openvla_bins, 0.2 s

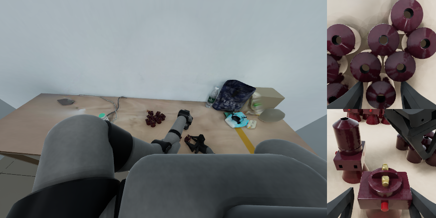R 186 225 709, -70 -32 64, 69 -52 50, 56. L 154 141 799, 14 42 90, 91 31 -29, 39. Base. Camera 702, 0 -69 -72

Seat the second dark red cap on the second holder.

128 128 128 135 122 133 157 128 129 128 128 128 128 108 128 128 128
